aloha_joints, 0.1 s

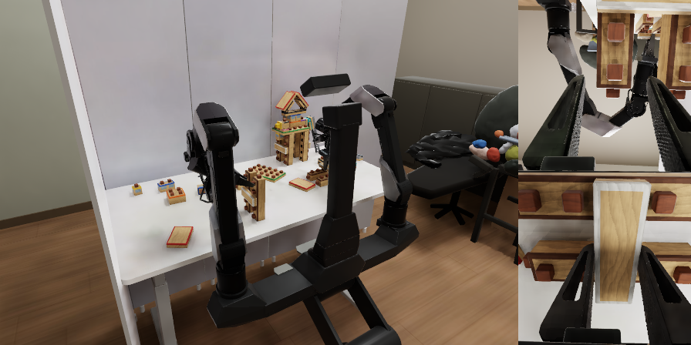R joints 6 110 -71 40 -2 6, 328 -299 61, 15 0 -99, -1 -100 0, 31. L joints -5 92 -53 45 -59 -94, 200 172 156, -5 -86 -51, 100 -5 -2, 51. Camera -638 602 613, 79 -45 -41, -49 -87 0
[-0.083, 1.608, -0.927, 0.794, -1.027, -1.643, 0.52, 0.108, 1.916, -1.236, 0.698, -0.030, 0.113, 0.32]

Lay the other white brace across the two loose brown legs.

[-0.083, 1.608, -0.927, 0.794, -1.027, -1.643, 0.53, 0.108, 1.927, -1.223, 0.684, -0.034, 0.104, 0.00]
